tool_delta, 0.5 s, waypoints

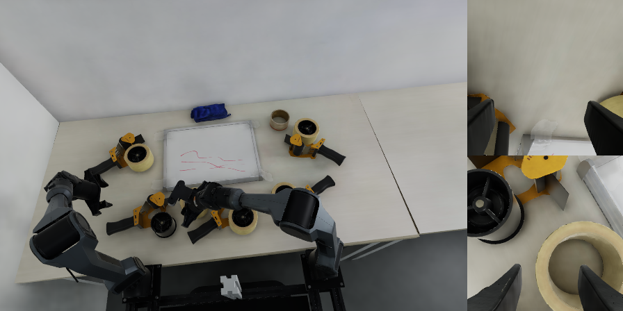R -173 901 314, -44 88 17, 37 1 93, 47. L -475 897 355, 20 96 20, -36 -12 93, 73. Camera 1001, -2 87 50, 100 2 0

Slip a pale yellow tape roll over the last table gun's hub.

R500500500500500500499 L490403487516529508501
